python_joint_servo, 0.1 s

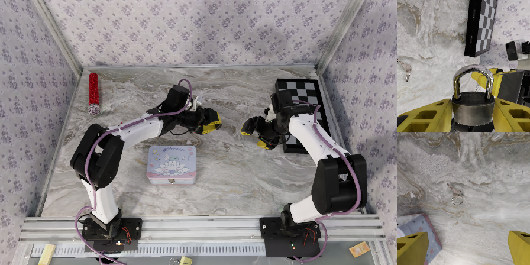R joints 8 85 61 -50 -26 35, 294 -190 113, 18 46 -87, -34 -80 -49, 67. L joints -36 105 69 -1 44 -65, 331 -58 151, 9 -89 -45, 10 -44 89, 31. Camera -175 0 952, 51 1 -86, 0 -100 -1
right.servo_j([0.133, 1.480, 1.057, -0.866, -0.452, 0.606])
right.gripper.move(0.067)
left.servo_j([-0.621, 1.837, 1.201, -0.017, 0.768, -1.141])
left.gripper.move(0.031)

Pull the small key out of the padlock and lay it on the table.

right.servo_j([0.093, 1.557, 1.212, -1.044, -0.576, 0.713])
right.gripper.move(0.073)
left.servo_j([-0.626, 1.825, 1.281, -0.329, 0.779, -1.005])
left.gripper.move(0.000)
